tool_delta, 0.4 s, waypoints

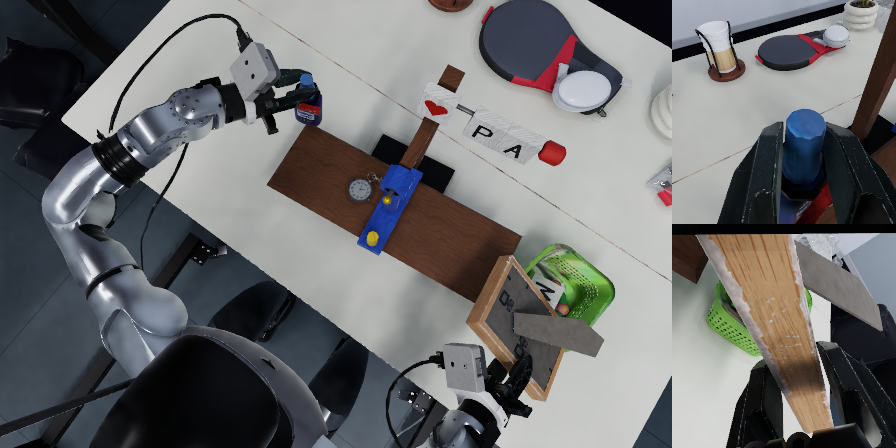R 252 681 -41, 68 42 61, 55 -84 -3, 27. L -41 609 343, 87 28 41, 41 4 -91, 21. Camera 833, 0 98 22, 100 0 0

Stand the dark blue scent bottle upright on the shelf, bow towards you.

R514513496496506499474 L511505498498504500479
